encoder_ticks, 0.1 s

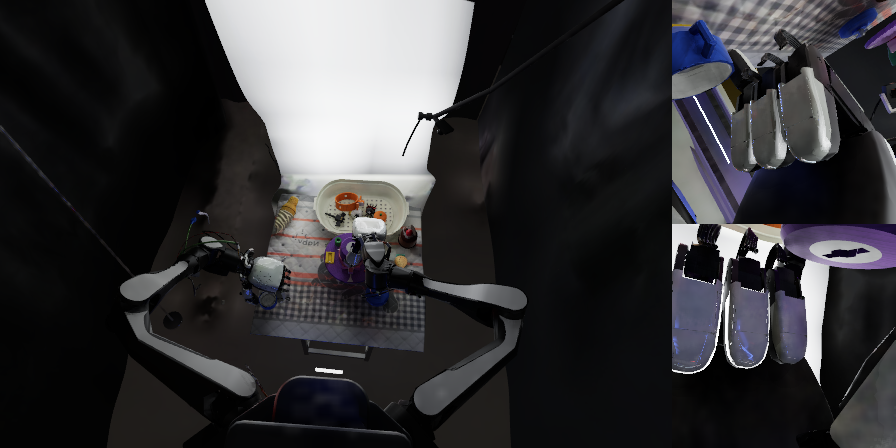R joints -12 -72 46 104 62 -142, 448 -46 123, 13 63 -76, -98 20 0, 70, tips 33 120 73, 35 23 80, 22 74 7, 37 72 -7, 50 71 -23. L joints 41 -52 77 86 -71 3, 310 197 49, -50 -3 -86, 9 -100 -1, 50, tips 23 -108 80, 23 -32 82, 19 -76 9, 34 -74 0, 49 -77 -18. Camera -94 -8 1162, 52 1 -86, 4 -100 1
1909,1233,2571,3226,2754,436,70,33,120,73,35,23,80,22,74,7,37,72,-7,50,71,-23,2515,1462,2920,3031,1242,2077,50,23,-108,80,23,-32,82,19,-76,9,34,-74,0,49,-77,-18

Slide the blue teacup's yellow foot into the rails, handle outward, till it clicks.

1909,1234,2574,3227,2752,433,26,33,120,73,35,23,80,22,74,7,37,72,-7,50,71,-23,2449,1503,2856,3029,1369,2002,1,23,-109,80,23,-32,82,19,-76,9,34,-74,0,49,-77,-18
